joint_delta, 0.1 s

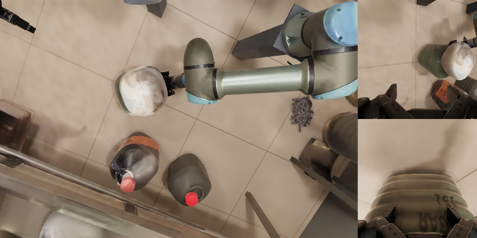R joints 211 25 73 -223 -85 -7, -426 84 137, -37 43 -83, -76 -65 0, 88. L joints 206 -59 114 -129 -71 -65, -402 621 637, -18 -41 -89, 1 -91 42, 87. Camera -314 85 1531, -18 -14 -97, 43 -90 5

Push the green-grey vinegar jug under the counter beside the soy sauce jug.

R497489494504505493500 L500500500500500500501
